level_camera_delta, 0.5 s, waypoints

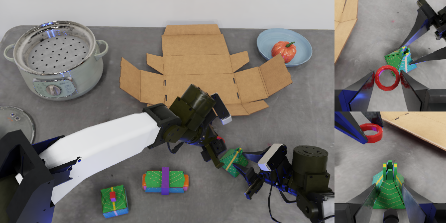R 201 650 300, -61 53 59, 70 -1 72, 37. L 134 595 324, 60 77 20, 34 -1 -94, 35. Camera 689, 1 82 57, 100 -1 0

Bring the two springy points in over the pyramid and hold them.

R500500500500500500494 L510491480501507497465
